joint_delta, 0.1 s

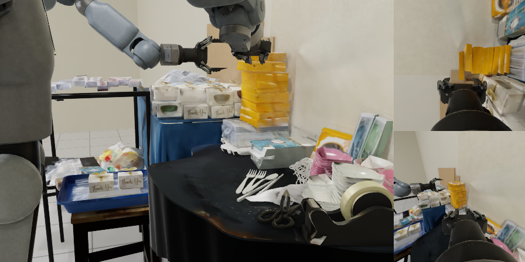R joints 61 38 -103 102 100 1 -9, 609 -56 329, 58 72 -38, 78 -62 1, 25. L joints 118 35 -58 -101 -33 23 -41, 707 326 334, 100 -5 -2, -2 0 -100, 89. Camera 118 -893 379, 35 91 -24, 93 -36 0

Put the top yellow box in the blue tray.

R500500500500500500500501 L508511501512493496493501
